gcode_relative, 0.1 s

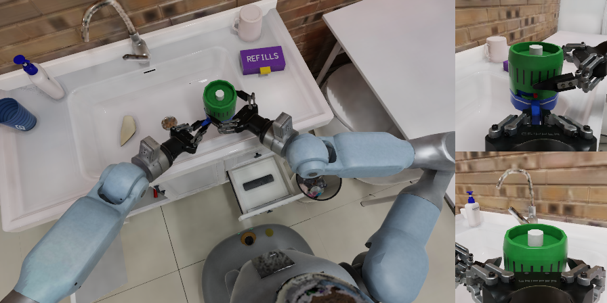R 544 -25 683, 84 47 -27, 48 -88 -3, 103. L 511 24 644, 45 -78 -42, -87 -50 0, 14. Camera 201 73 1339, 28 -10 -95, -34 -94 0

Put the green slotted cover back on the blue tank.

T1 G91 G1 X0.0 Y0.0 Z0.0 A0.0 B0.0 C0.0 S103.6
T2 G91 G1 X-0.1 Y0.0 Z0.3 A0.0 B0.0 C0.0 S0.0
